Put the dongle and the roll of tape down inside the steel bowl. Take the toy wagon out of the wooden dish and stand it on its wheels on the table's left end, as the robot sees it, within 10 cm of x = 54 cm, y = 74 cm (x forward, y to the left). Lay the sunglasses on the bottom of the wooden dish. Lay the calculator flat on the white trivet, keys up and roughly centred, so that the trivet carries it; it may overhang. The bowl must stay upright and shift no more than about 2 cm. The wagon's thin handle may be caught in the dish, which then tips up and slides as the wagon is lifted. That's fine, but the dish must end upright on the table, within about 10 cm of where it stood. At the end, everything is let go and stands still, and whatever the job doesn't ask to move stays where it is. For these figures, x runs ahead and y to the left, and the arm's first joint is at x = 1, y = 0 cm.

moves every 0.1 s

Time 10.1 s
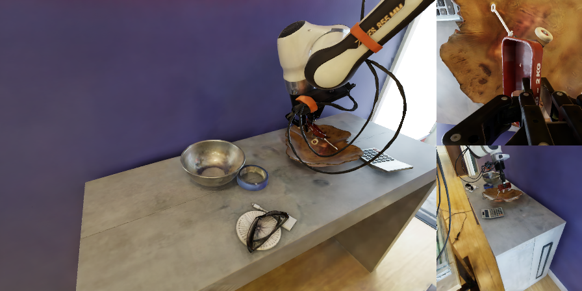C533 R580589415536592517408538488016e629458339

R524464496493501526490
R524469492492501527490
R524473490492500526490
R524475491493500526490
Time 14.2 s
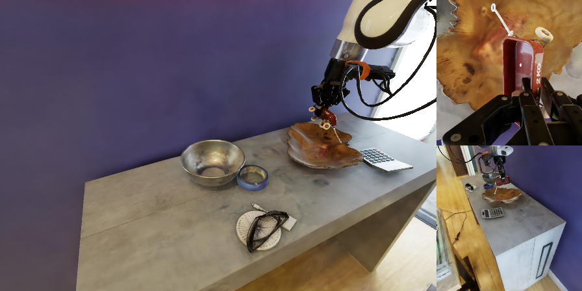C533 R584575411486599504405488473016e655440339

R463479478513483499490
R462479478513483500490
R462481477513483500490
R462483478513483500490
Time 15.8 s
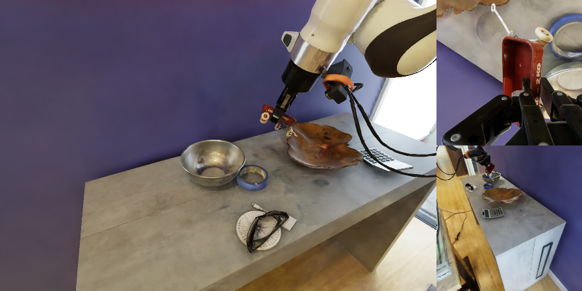C533 R538565383479591535454522414016e642443328

R451501477511481502490
R451501477511481502490
R451501476511481501490
R451502475511480501490
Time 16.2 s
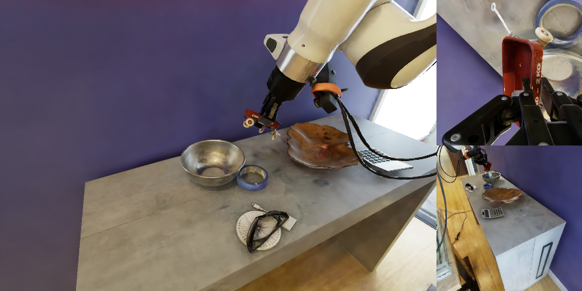C533 R525565376473587540471533410016e637446325

R450501475511480501490
R450502475511479500490
R450501475511478500490
R450502474511478500490
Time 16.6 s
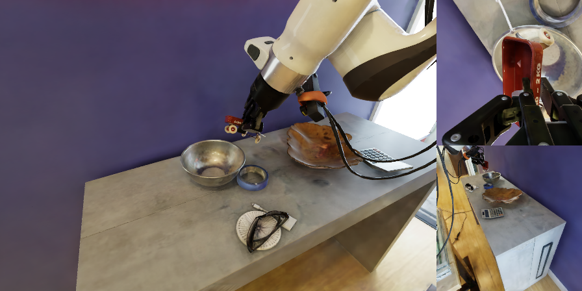C533 R513564369467583544489543410016e631451322

R450502474511477500490
R450502473511477500490
R450502472511477500490
R450502471511477499490
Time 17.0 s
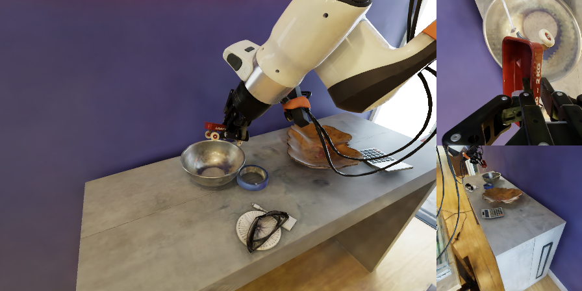C533 R500564363460579546507553415016e625456320

R450502470511477499490
R449503470510477499490
R449504470510477499490
R450509470511476499490
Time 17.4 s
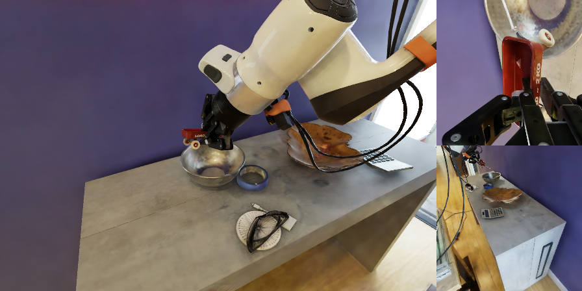C533 R488564356453576545525561425016e620463319

R451513470511476500490
R453521470511476500490
R455527470510475500490
R458534472510476499490
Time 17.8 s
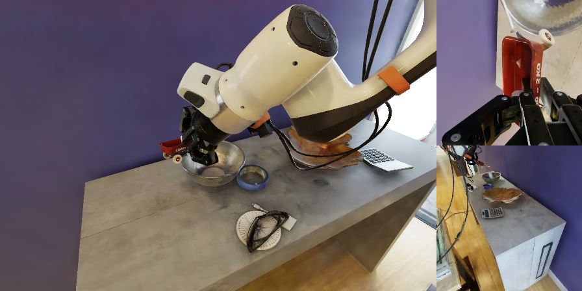C533 R477569350446572543541568439016e614472318

R462538474509477499490
R465542477509478500490
R468544478508479500490
R470545479507479501490
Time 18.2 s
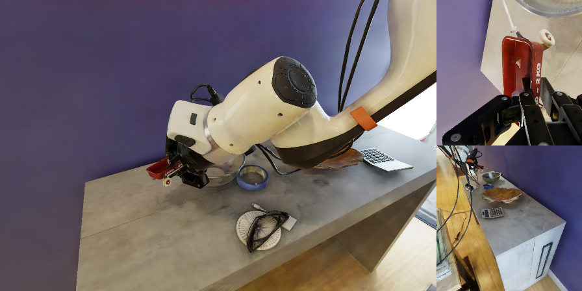C533 R470581345441570540553571455016e608485318

R470544481507479501490
R471543481507480501490
R473539482507481501490
R477531483505484502490
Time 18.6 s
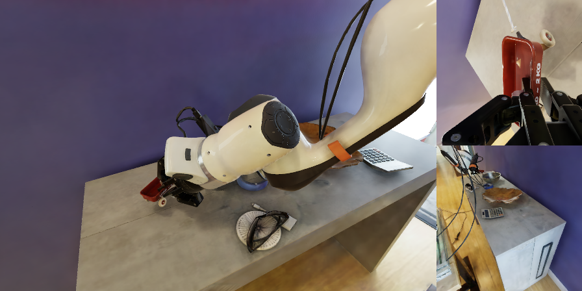C533 R465593342437568537561573469016e605498319

R480526483503486502490
R483522485502488503490
R485519486501490503490
R488515487500491503490
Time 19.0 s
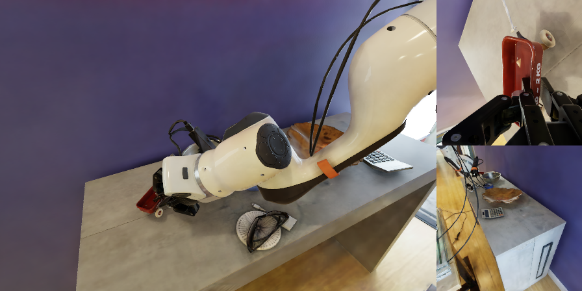C533 R461599341434567535563574477016e604508320

R490514487499492502490
R492512487498493502490
R494512488498494502490
R495510489497495502490
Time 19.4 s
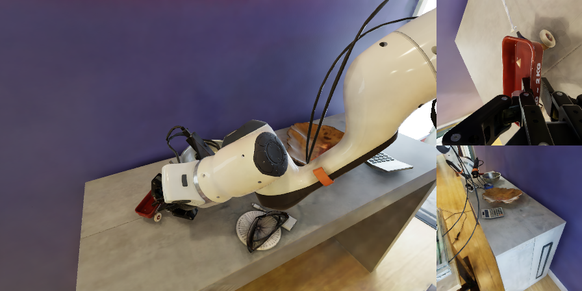C533 R460602341433566534563575480016e604513321

R496511488497496502490
R496511488497496502490
R497509488497496502490
R497507489497496502490
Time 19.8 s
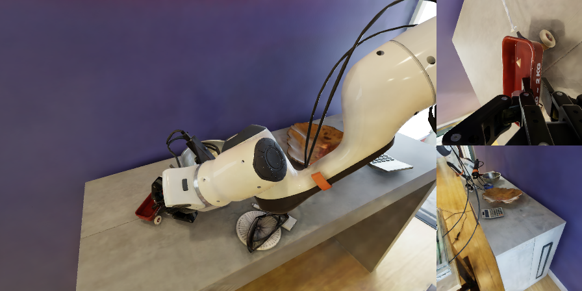C533 R460605340433566534563575480016e605516321

R497505489497496502490
R497503489497496502490
R498503489497496501490
R498504489497496501514
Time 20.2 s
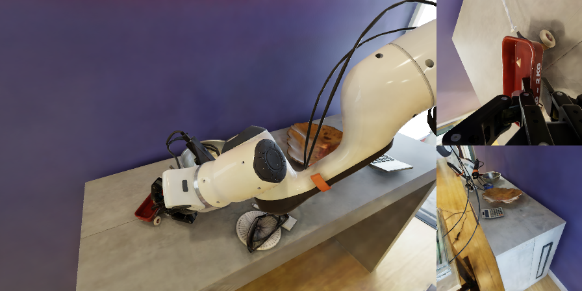C533 R459605340432566533563575480016e605517321

R499504490497497501512
R499503494498498501512
R500502497
hold
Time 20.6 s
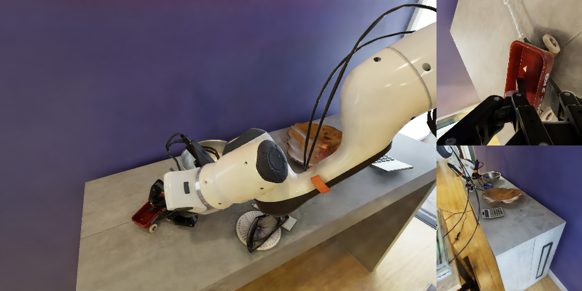C533 R459606338431566530563575480029e605518322

hold
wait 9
R505496498
R510491495
R516486493
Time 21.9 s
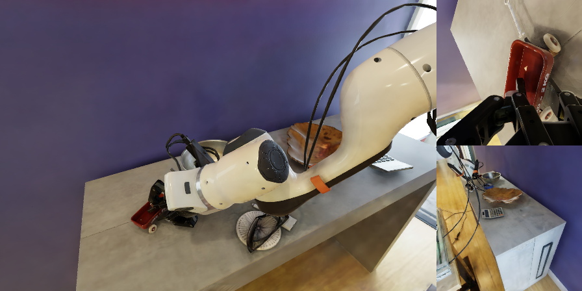C533 R459605337430565529562576481029e605517321

R522481492
R528476493500502498500
R533473495499504496500
R543473498495507492500
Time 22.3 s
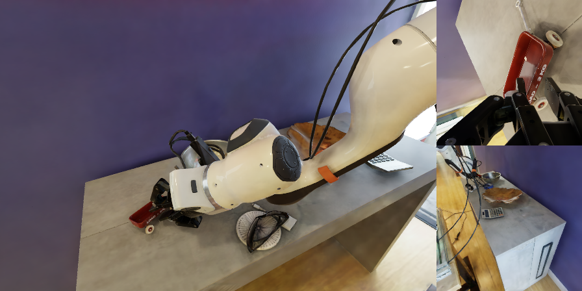C533 R462600334429565529562576481029e604507317

R551474499492509488500
R559477499490511485500
R564479497489512482500
R568482494489511480540
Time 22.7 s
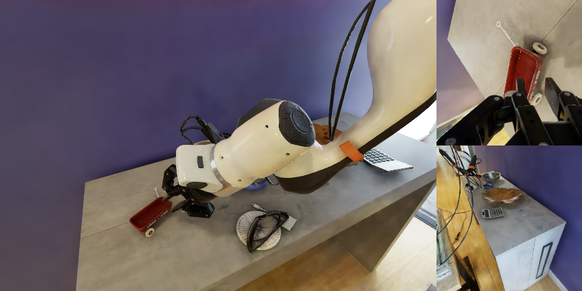C533 R472594335439574528566567467030e607491319

R570483492489510479540
R572485491489510480540
R572486492489510480536
R572488493490509480526
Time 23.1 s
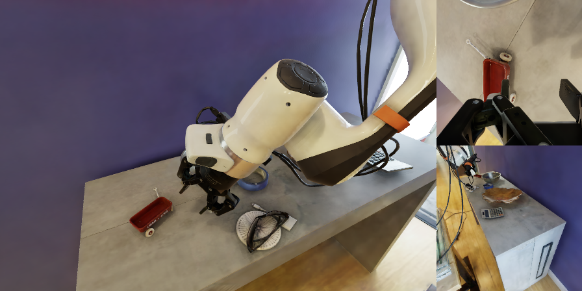C533 R485591333455586523571551451064e612477325

R572489494490509481516
R571491494490509481507
R570493494490509482500
R569494494490509482500
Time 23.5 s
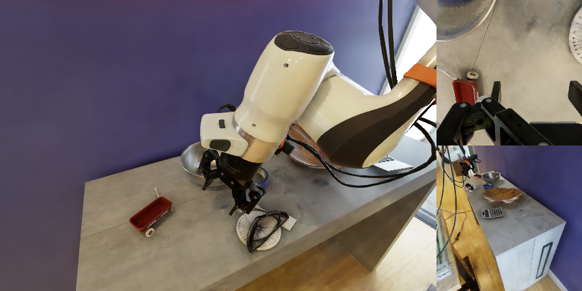C533 R500590331471594515572532439076e617469330

R568495495490509482500
R554494497494506486500
R549495497495505488500
R546496497495505488500
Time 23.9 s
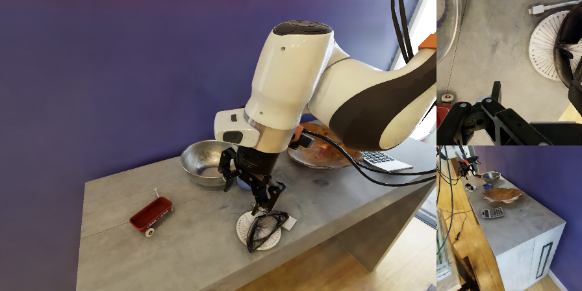C533 R512591331483598508570518431076e621464333

R544497496495505488500
R537496498497503491500
R533495499498503492500
R531496499499502492500
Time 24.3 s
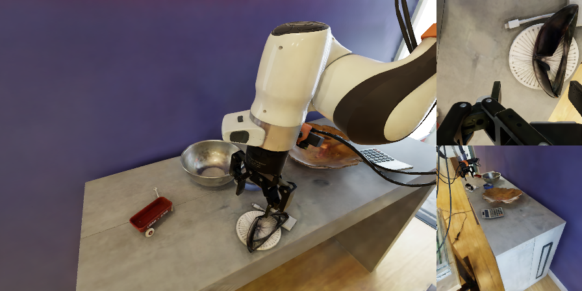C533 R518592330490599503568509427076e623463335

R530496499499502492500
R528495499499502493500
R526494500499502494500
R526494501499502494500
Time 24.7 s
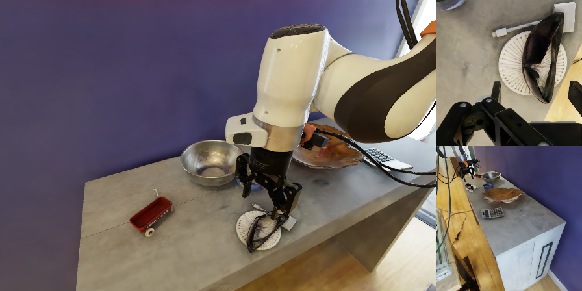C533 R522593329494600501566504425076e624463336

R526495501499501494500
R525495501500501494500
R522494500500500495500
R519492500501500495500
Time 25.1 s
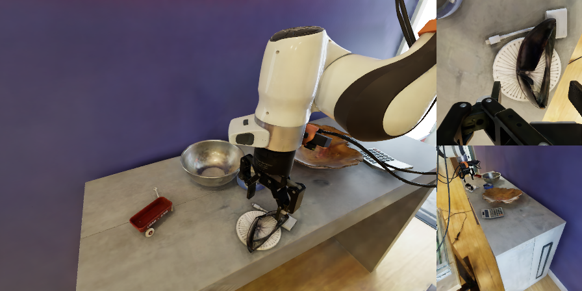C533 R524594329497600499565501424076e624462337

R517491500501500496500
R516491501502500496500
R515491501502499497500
R513492501502499497500
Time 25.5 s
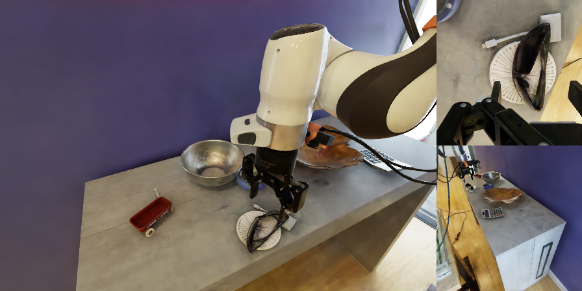C533 R526593329499600499565500424076e625461337

R510494501
R506497501
R502500501
hold
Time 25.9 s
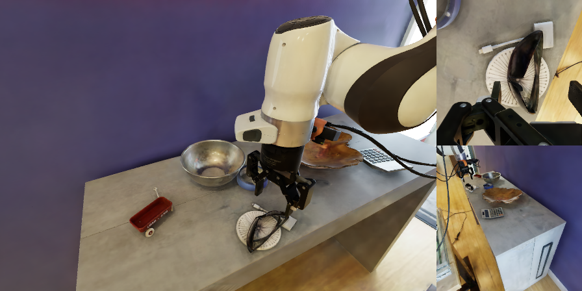C533 R529592329500600500566500425076e626459336

R498502500
R497502500
R497502500
R497502500
R497502500
R497502500
R497502500
R497502500
R497502500
R497502500
R497501500
R497501500
R497500500
R497500500
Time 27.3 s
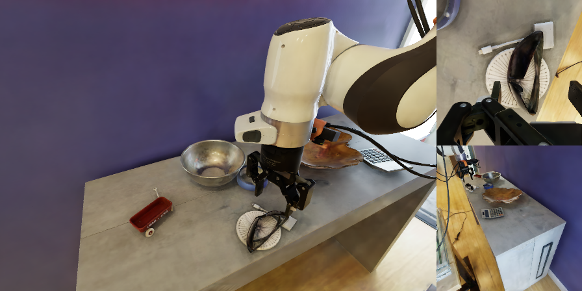C533 R529592329501600500566500425076e626460336

R498500500
hold
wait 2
R497506499500502500500
R494511498500503501500
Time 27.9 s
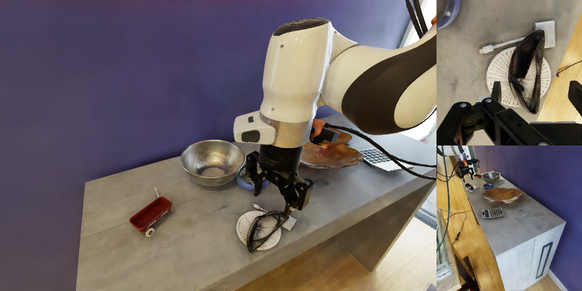C533 R528592329500600500565500424076e625460336

R492518498500504501500
R490524498500505501500
R491527499501505501500
R492528500501505501500
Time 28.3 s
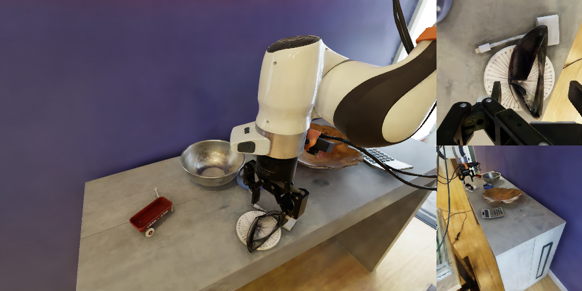C533 R527598328501600498564498423076e623464337

R493527501502504501500
R494525503502503501500
R495521503502503501500
R496518503502502501500
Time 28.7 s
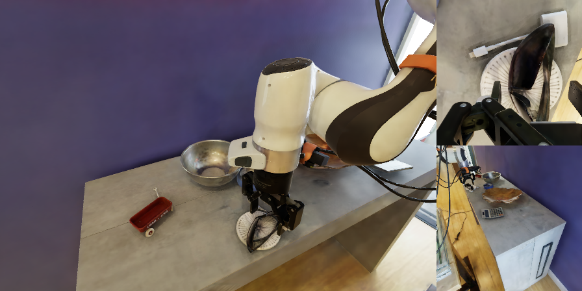C533 R527606328501600498563497422076e620469337

R496515504502502502500
R496512504503502502500
R496508504503502502500
R497504503503502501500
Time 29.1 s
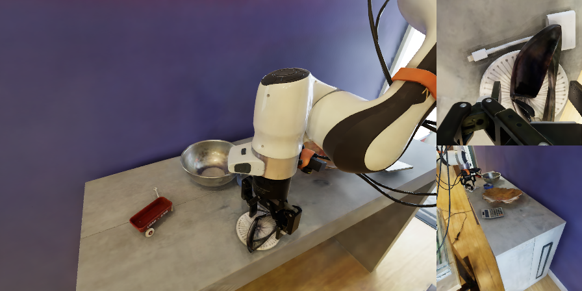C533 R526609328501600498563498422076e618471337

R497502502502502501500
R497501503502502501500
R498501503502502501500
R499501503502502501500
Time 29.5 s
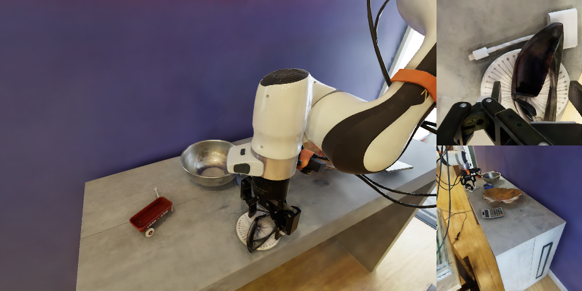C533 R526609328501600498563498422076e618471337

R499501502502502501500
hold
R500500501501501501460
R500500500501500500460
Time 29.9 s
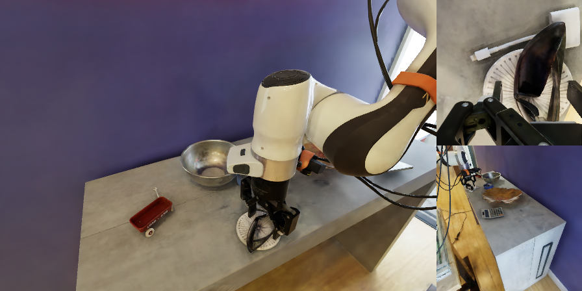C533 R525609329500600500561500421069e618471337

R501500501500500500460
R501500500500500500460
R501500500500500500460
R501500500500500500460
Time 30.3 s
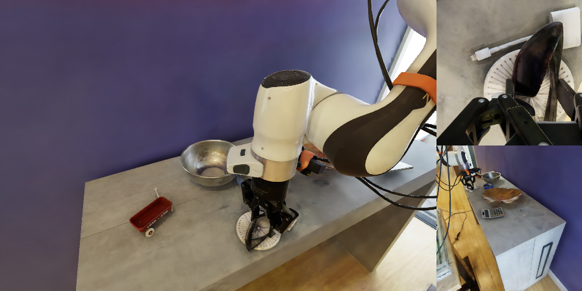C533 R525609329500600500561500421052e618471336

R501500500500500500460
R501500500500500500460
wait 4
R501493500
R501486500
R501474500
R502463500
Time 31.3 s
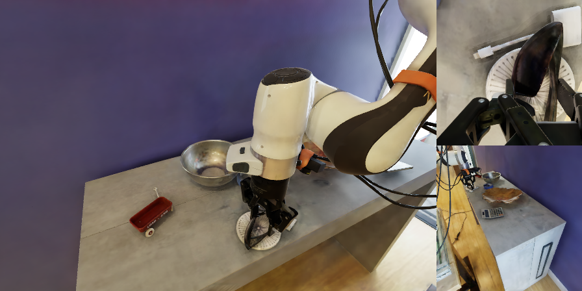C533 R524607329499600500561501421052e618470336

R504458499
R508458498
R512465497499500497490
R513472497498500496490
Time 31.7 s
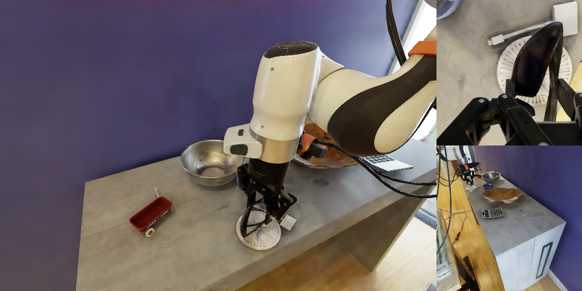C533 R522598330496600502562504421052e621466335

R514481496497501496490
R514488496497501496490
R513491496497500496490
R512492495497500496490
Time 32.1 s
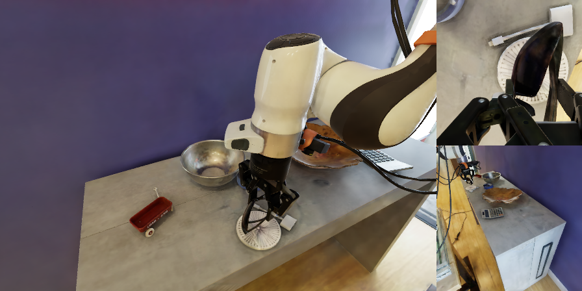C533 R523596330497600502561504421052e622464335

R511492495497500496490
R511491495497500496490
R509491496498499497490
R506493498
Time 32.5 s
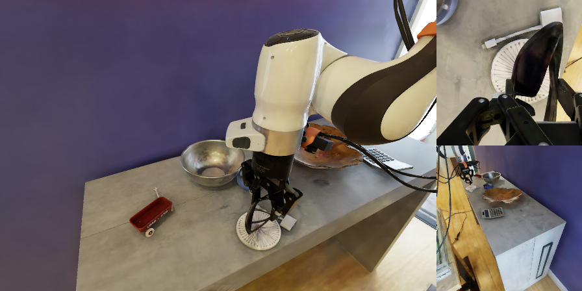C533 R525595329500600500561500420052e623463336

R504496500
R502499500
hold
R499502500
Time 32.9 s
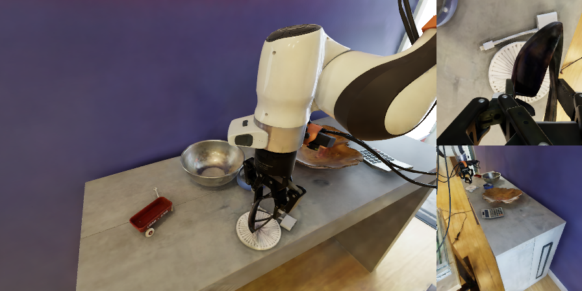C533 R526594329501600500562500421052e624462336

R498502500
R498501500
R498501500
R498501500
R498501500
R498501500
R498501500
R498501500
R498501500
R498501500
R498501500
R498501500
R498501500
R503498506
R507495512
R516491522500498501490
R524487530500497501490
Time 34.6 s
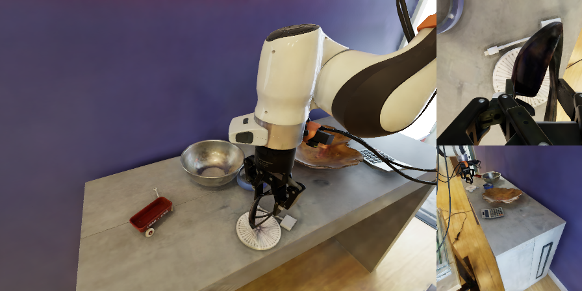C533 R527594332501600500562500422052e625462337

R532485534500496501490
R536484535500496501490
R538485533500496501490
R539487532500496501490
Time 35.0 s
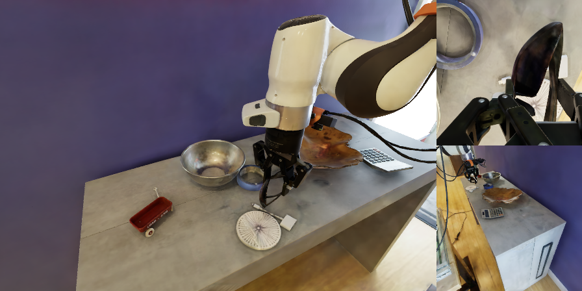C533 R535591344501600500565500424052e630457341

R539489531500496501490
R539490530500496501490
R538491530500496501490
R537491530500496502490
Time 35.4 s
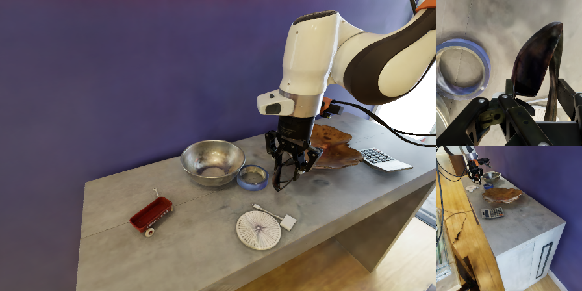C533 R544590355501600500567499426052e636453344

R537492531500496502490
R537493531500496502490
R536494531500496501490
R536495531500496501490
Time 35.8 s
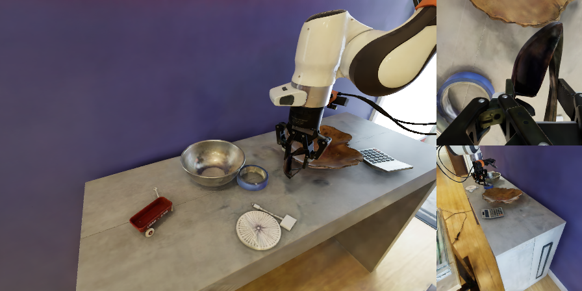C533 R554590367502600500570499429052e642450347

R534496530500496502490
R534497530500496502490
R534499530500496502490
R534500531500496502490
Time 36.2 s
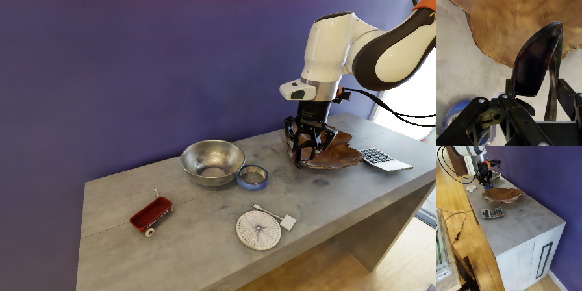C533 R563591377501600499572499431052e646449350

R533501531500496502490
R533503531501496502490
R532505531501495501490
R532506531501495501490
